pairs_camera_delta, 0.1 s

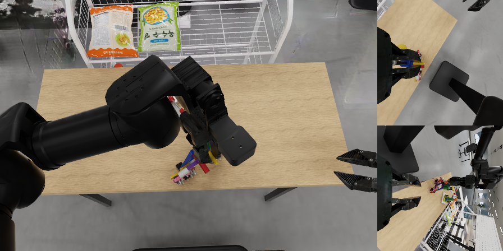R 336 91 628, -80 -11 58, 37 -86 35, 30. L 54 72 657, 17 56 81, -83 52 -18, 8. Camera 846, 0 -38 -92

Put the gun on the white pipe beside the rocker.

R: position x=+0 y=+0 z=+0 rotation rx=+0.0 ry=+0.1 rz=+0.0 grip=+1 | L: position x=+0 y=-2 z=+2 rotation rx=-0.6 ry=-1.6 rz=+0.4 grip=-8
